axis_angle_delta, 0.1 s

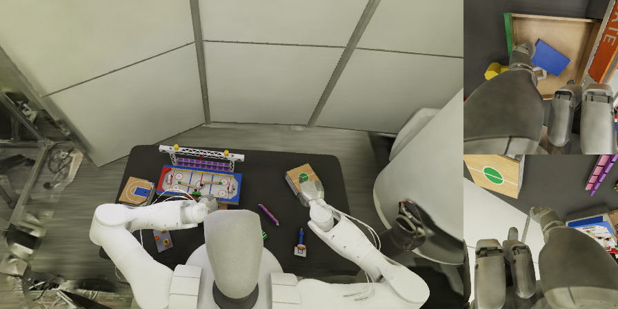R 466 -283 217, 50 -5 -87, -86 8 -50, 32, tips -51 -70 198, -47 -109 198, -28 -73 99, -8 -77 94, 10 -84 84. L 403 145 49, 31 29 -91, 73 -68 3, 74, tips -60 51 197, -59 138 196, -28 77 99, -7 79 94, 11 85 83. Camera -85 15 1320, 54 2 -84, 7 -100 2

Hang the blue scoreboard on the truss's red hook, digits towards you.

right position: 0.0 0.0 0.0; gripper: 3.4; index: 0.0 0.1 0.0
left position: 0.2 0.2 -1.7; rotation: 0.22 -0.43 -0.88 0.1; gripper: 7.6; index: 0.0 0.0 0.0
